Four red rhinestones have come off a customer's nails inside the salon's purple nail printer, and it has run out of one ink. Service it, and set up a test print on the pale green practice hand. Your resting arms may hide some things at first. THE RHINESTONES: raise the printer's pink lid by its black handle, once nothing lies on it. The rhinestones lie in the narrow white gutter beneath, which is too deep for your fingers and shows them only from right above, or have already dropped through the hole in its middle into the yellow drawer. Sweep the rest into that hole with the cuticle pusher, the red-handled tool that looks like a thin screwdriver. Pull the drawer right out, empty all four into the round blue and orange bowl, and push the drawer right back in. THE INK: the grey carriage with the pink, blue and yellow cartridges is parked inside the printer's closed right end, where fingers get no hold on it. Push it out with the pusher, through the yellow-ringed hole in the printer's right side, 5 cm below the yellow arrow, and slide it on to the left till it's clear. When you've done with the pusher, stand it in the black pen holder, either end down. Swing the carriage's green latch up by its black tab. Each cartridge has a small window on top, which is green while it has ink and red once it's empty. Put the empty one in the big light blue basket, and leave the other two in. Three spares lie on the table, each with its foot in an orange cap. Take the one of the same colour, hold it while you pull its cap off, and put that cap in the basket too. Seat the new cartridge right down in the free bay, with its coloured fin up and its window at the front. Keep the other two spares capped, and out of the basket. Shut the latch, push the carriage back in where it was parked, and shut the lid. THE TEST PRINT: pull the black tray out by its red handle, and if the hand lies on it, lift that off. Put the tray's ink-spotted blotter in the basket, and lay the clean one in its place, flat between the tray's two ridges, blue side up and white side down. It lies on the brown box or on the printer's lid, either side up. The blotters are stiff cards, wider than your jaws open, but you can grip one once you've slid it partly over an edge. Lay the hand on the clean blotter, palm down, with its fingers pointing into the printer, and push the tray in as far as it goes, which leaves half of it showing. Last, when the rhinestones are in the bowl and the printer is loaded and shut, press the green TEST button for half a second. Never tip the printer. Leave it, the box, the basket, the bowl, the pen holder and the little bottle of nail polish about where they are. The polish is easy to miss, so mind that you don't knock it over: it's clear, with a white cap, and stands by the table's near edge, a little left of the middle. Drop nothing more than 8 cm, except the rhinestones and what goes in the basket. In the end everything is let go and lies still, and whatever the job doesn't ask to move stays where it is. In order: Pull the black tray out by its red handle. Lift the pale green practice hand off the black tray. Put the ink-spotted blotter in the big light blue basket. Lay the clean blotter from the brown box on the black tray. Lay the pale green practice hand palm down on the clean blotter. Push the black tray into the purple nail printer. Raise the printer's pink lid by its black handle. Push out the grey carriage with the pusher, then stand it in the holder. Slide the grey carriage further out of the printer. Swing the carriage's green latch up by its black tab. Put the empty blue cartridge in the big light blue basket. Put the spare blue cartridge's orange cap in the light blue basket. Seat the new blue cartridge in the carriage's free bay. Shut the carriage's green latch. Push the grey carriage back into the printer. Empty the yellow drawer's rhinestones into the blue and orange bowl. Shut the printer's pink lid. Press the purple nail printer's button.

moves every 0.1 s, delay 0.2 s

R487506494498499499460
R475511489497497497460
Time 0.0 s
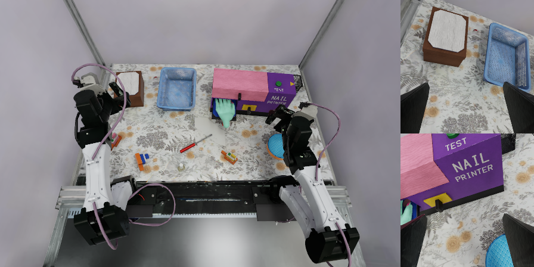C562 R590685375522523595593525472092 L420660382490530595594472519093

R454521479494496494469
R445530472492497492500
R441537473491500490500
R445541479490504488500
R449541497491507486500
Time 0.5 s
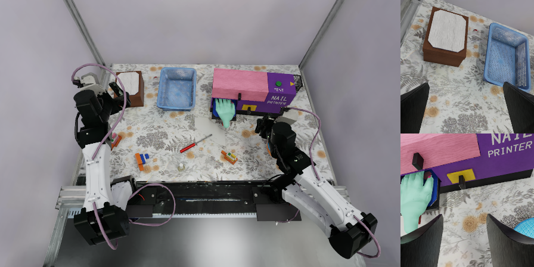C562 R569690369507528596597519488051 L420660382490530595594472519093

R446531511494506488500
R443517526498505494500
R438510534501502498500
R450505538504500503500
R464507539505500504500
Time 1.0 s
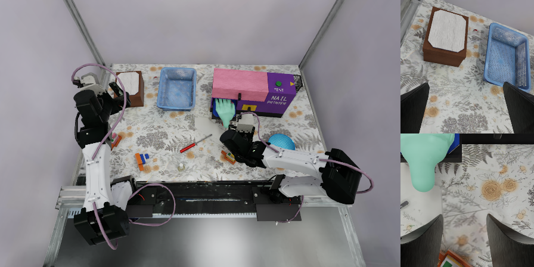C562 R547712366513545588599491490051 L420660382490530595594472519093

R482507536505500504500
R489505536505500504500
R490500533505499505500
R490497529505499505500
R490495524504498504500
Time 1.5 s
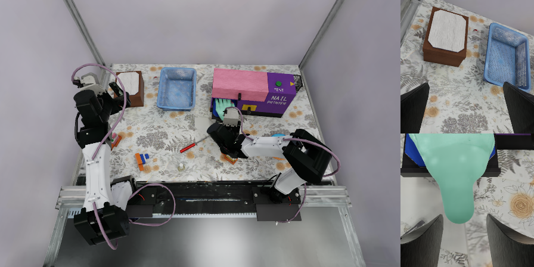C562 R539721377514545588599490489051 L420660382490530595594472519093

R491494522504498503500
R491492517504498503500
R491490513504499503500
R491489510504499503500
R492489508503500502500
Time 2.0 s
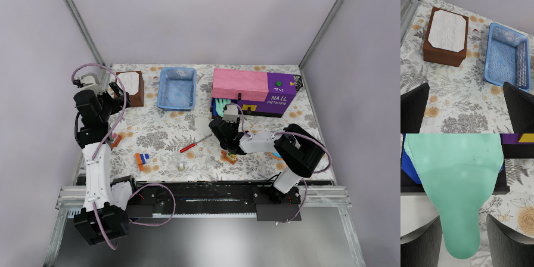C562 R538723383512545588599492490051 L420660382490530595594472519093

R493490508503500502500
R493490507503500502500
R495491506
R495492506
R495492506
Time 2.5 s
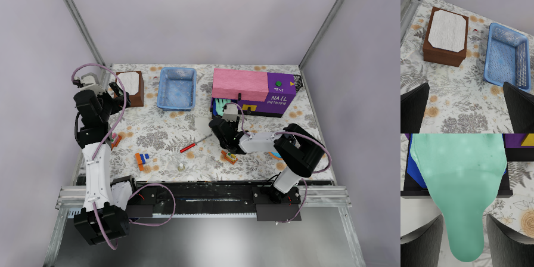C562 R537722384511544589599493491051 L420660382490530595594472519093

R495492506
R495492506
R495492506
R495492506
R496493505
R498496503
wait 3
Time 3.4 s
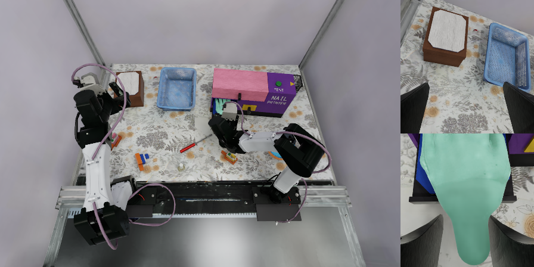C562 R536721385510543590599495491051 L420660382490530595594472519093

R501500501500500499494
R501500501500500499494
R501500500500500499488
R501500500500501500488
R501499500500501500488
R501499500500501500488
R501500500500501500488
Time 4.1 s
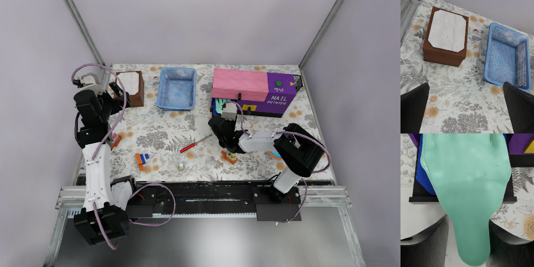C562 R536721385510543590599495491036 L420660382490530595594472519093

R502501500500501500488
R502501499500501500488
R502501499500501500488
R502501499500501500490
R502501499500501500493
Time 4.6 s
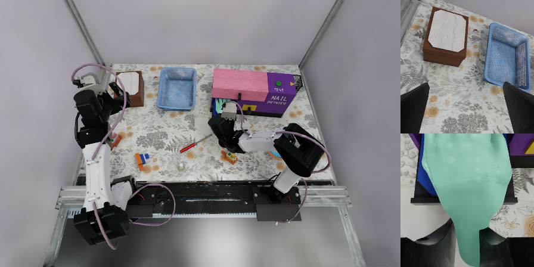C562 R535720386510543590599495491015 L420660382490530595594472519093

R501501499500501500493
R501501499500500500495
R501501500500500500495
R500500488500500499504
R498499476
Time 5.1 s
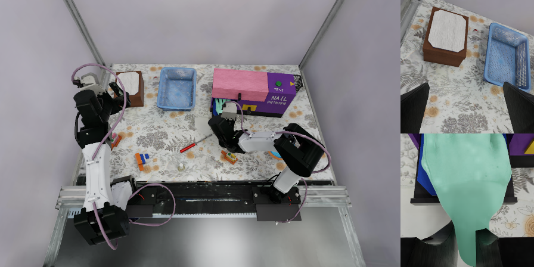C562 R536720386510543590599495491012 L420660382490530595594472519093

R498499464
R498498452
R497497449500500500500
R497496450
R498498458
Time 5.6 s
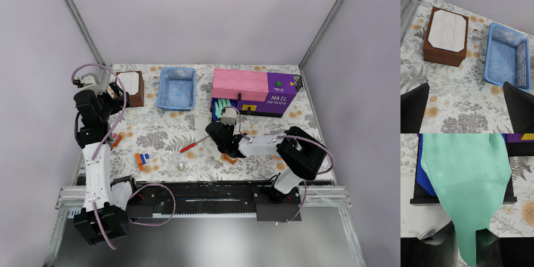C562 R535720378512542590599495489012 L420660382490530595594472519093

R498499465
R499500473
R499500477
R499500481
R500500483
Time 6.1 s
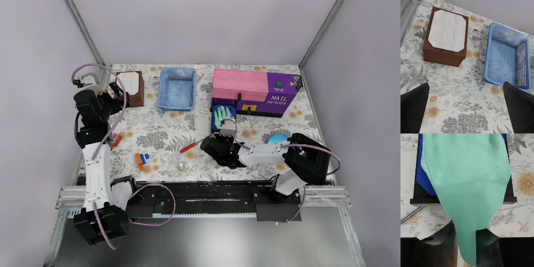C562 R534720365512542590599494489012 L420660382490530595594472519093

R500500486
R500500489
R500500492
R501500494
R501500496
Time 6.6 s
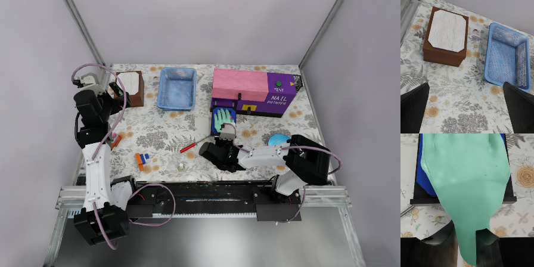C562 R534720362513541590599495489012 L420660382490530595594472519093

R501500498
R501500499
R501500500
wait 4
R500500499499498501540
R500500499499499501540
R501500499499499500540
R505503498499501498521
R506503498499501498517
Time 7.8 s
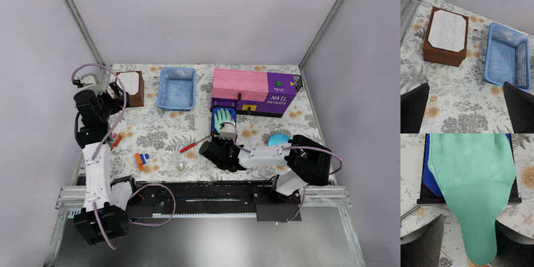C562 R532720363510542590600497491051 L420660382490530595594472519093

R507503498500501498508
R507503498
R507502499
R508503498500502497500
R508491495500502497500
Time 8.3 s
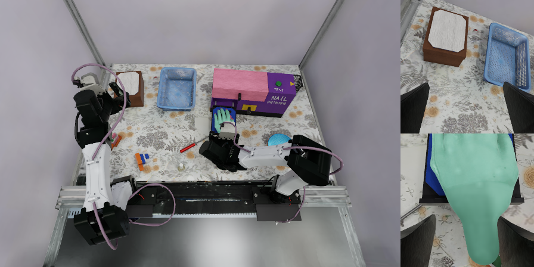C562 R532720363509542590600497491069 L420660382490530595594472519093

R507478492499502497500
R508460492495501498500
R506445493492500499500
R510437500479498499500
R517438506466495496500
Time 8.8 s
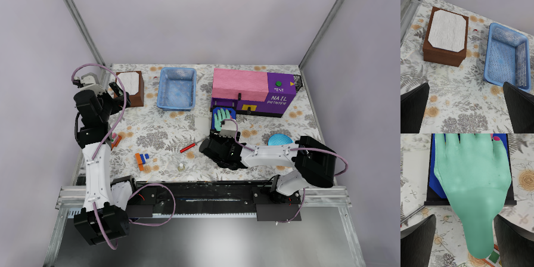C562 R531712362508543590600499492069 L420660382490530595594472519093

R522465511463494493500
R521494506463491491500
R516533493470490488500
R510548489476491488500
R506535488486494492500
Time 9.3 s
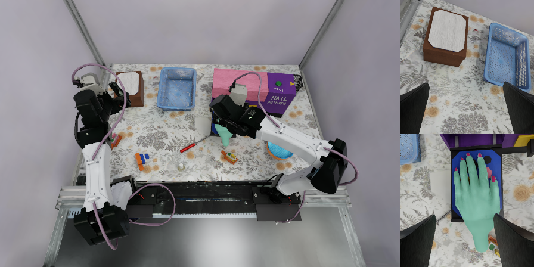C562 R532687371503564577600505492069 L420660382490530595594472519093

R505522490491497494500
R505515493494499495500
R505512495496500496500
R506511495496501496500
R506511495496501496500
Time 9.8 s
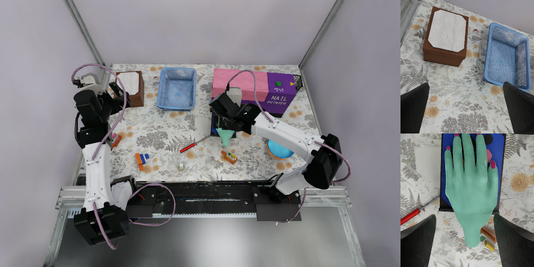C562 R533695369501573568600499500069 L420660382490530595594472519093

R506511495496501496500
R506511495496501496500
R506511495496502496500
R506511496497502496500
R506511496497502496500
R506510496497502496500
R506511496497502496500
R506511496497502496500
R506511496497502496500
R506511496497502496500
R506511496497502496500
R506510496497502496500
R507508496497502497500
R506504497498502498500
R505502497
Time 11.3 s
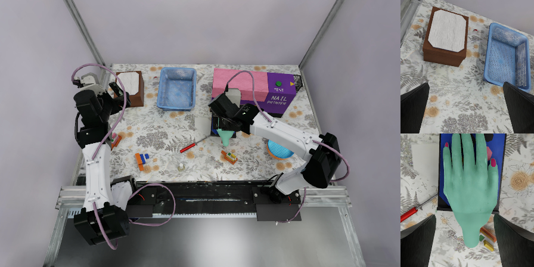C562 R533697369502575566600497500069 L420660382490530595594472519093

R504502497
R504502498
R504502498
R504501498
R504501498
R504501498
R504501498
R504501498
R503501498
R503501499
R502500499
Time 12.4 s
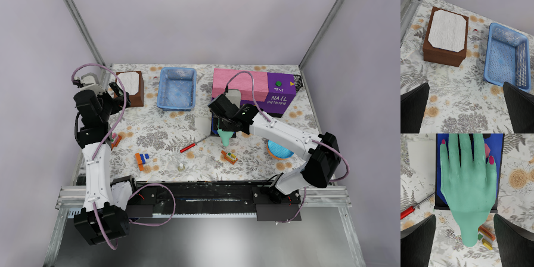C562 R534697368503576565600496499069 L420660382490530595594472519093

hold
hold
R502512501500500499523
R502523502501499499523
R501533503501498500516
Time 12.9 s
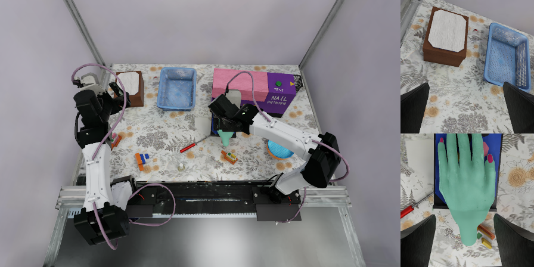C562 R534698368504576565600495499073 L420660382490530595594472519093

R498531508503498502500
R493518511504498504500
R490511516504498504500
R489508518504497504500
R491507517503497503500
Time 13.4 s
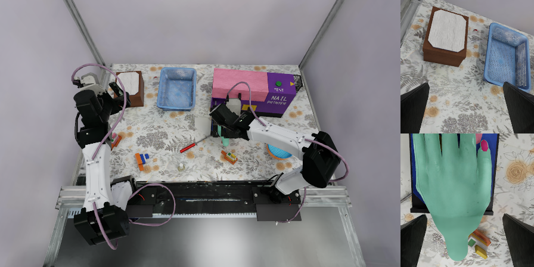C562 R538710366507577563600492499092 L420660382490530595594472519093

R493506515502497503500
R492503515502497503500
R491501515502497503500
R492501514502497503500
R491500514502497503500
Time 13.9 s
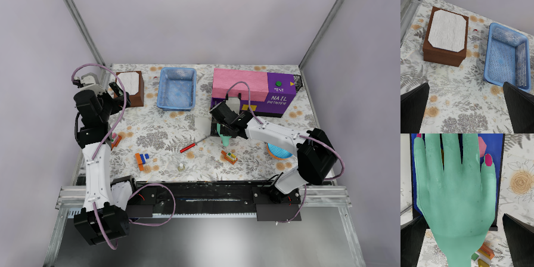C562 R537713371507576564600493498092 L420660382490530595594472519093

R491499514502497503500
R491498513502497503500
R491497511502497503500
R492495510502498503500
R492494510503498503500
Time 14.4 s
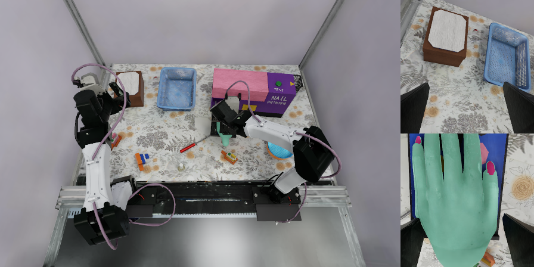C562 R537715373506577564600493499092 L420660382490530595594472519093

R492494510503498503500
R492494510503498503500
R492494510503498503500
R492494510503499503500
R492494510503499503500
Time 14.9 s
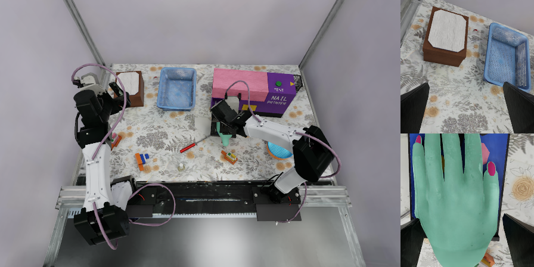C562 R537715373506577563600493500092 L420660382490530595594472519093

R492494510503499503500
R492494510503499503500
R492493510503499503500
R492494510503499503500
R492494509503499503500
R492494509503499503500
R492494509503499503500
R492494509503499503500
R492494508503499503500
R492494508503499503500
R492494508503499503500
R493494507502499502500
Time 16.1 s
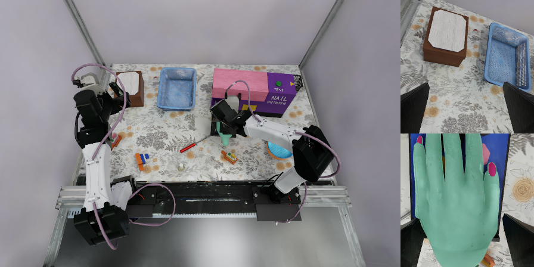C562 R537715374505577564600493500092 L420660382490530595594472519093

R493494507502499502500
R494494506502499502500
R494494506502499502500
R495494505502499502500
R495494505502499502500
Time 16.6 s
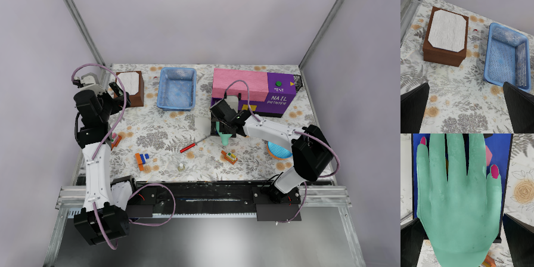C562 R537715374505577564600493501092 L420660382490530595594472519093

R495494505502499502500
R495494505502500503500
R495494505502500502500
R495494505502500502500
R495494505502500502500
R495494505502500502500
R495494505502500502500
R495494505502500502500
R497495503
R498497502
hold
R501501498
R502501498
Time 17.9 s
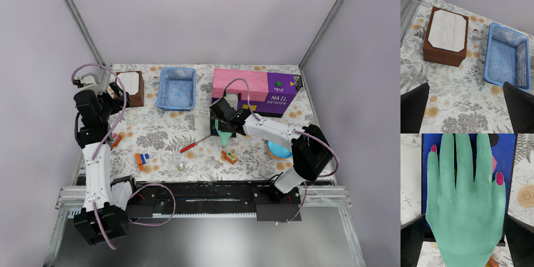C562 R535713376503575566600495501092 L420660382490530595594472519093

R502501498
R502501498
R502501498
R502501498
R502501498
R501501498
R501501498499500500460
R501501498499500500460
R501501498499500500460
R501501498499500500460
R501501498500500500460
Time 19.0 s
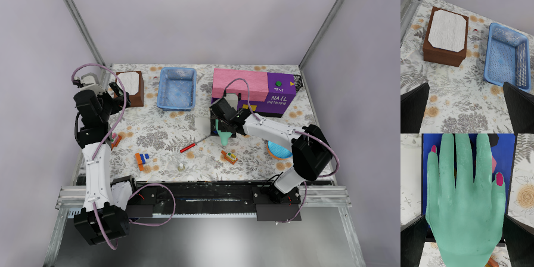C562 R535713376503575566600495501087 L420660382490530595594472519093

R501488498
R501475498
R502460497
R502446498
R519447488503503502490
R538453475504505502490
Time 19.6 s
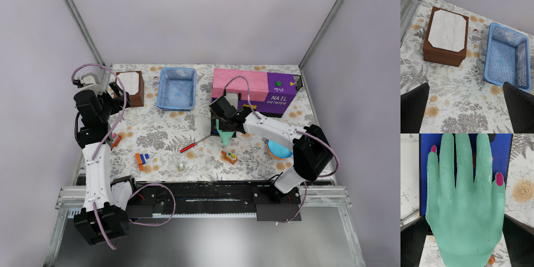C562 R536710375505578563600493501088 L420660382490530595594472519093

R568468474504507502490
R587481480503508501490
R597495489501508499490
R594500494501505497490
R586500496501500498490
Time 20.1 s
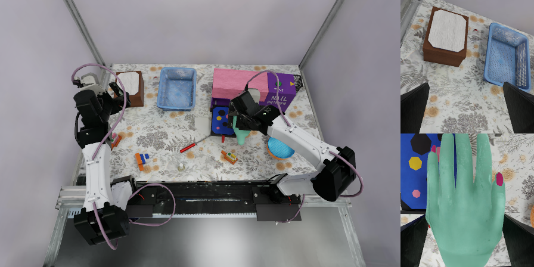C562 R555697369508576564600497491088 L420660382490530595594472519093

R582498497502497499490
R580495501504496499490
R578495504505494499490
R576494508506492499490
R577493512507491498490
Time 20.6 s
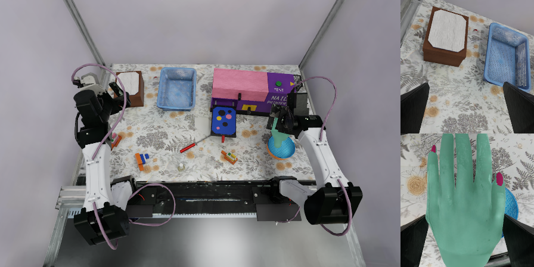C562 R596699365520579558596495474087 L420660382490530595594472519093

R570501522508490497490
R565504534511490496490
R549511547514490494490
R538517554515491494490
R525519549515492493490
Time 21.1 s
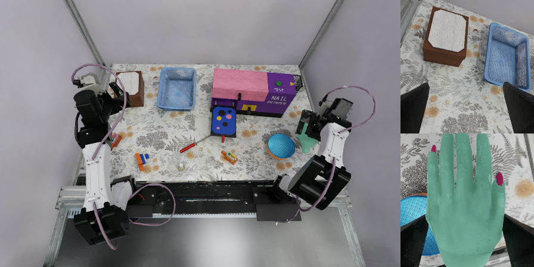C562 R625707362520584550595497468087 L420660382490530595594472519093

R516521540515494494490
R509520528513495495490
R505517523512496495490
R505505522511496495490
R505495522511496495490
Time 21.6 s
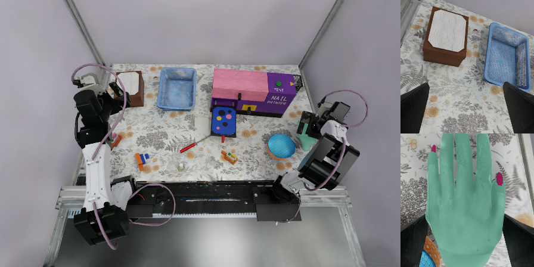C562 R632721370519582554596497471087 L420660382490530595594472519093

R505488521511496496490
R504487519510496496490
R502489517509496497490
R502489516509496497490
R501489516509496497490
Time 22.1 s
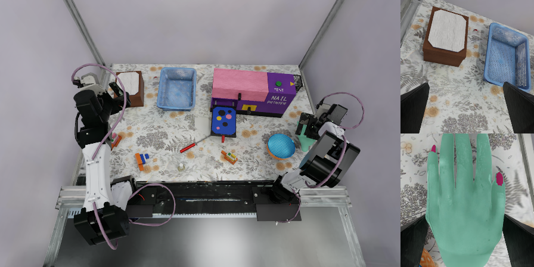C562 R633724372520581555596496471087 L420660382490530595594472519093

R501489516509496497490
R501490516509496497490
R501490515508496497490
R501490515508496497490
R501490515508496498490
R500490515508496498490
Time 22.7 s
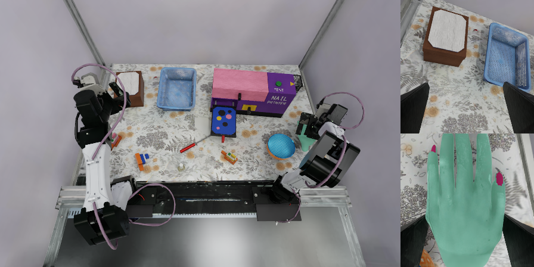C562 R633724372520580556596496471087 L420660382490530595594472519093

R501490515508496498490
R500490515508496498490
R501490515508496498490
R500490515508496497490
R501490515508496498490
R501490515508496498490
R500490515508496498490
R500490515508496498490
R500490515508496498490
R501490515508496498490
R501490515508496498490
R501490514508496497490
R501491513507497497490
R501492512507497497490
R501492511506497498490
R500492511506497498490
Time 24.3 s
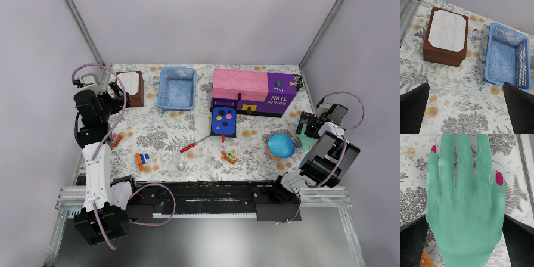C562 R633723373520579557596496472087 L420660382490530595594472519093

R500493510506497498490
R500493510506497498490
R500493510506497498490
R500493510506497498490
R500492510506497498490
R500493509505498498490
R500494507504498498490
R500495505503499499490
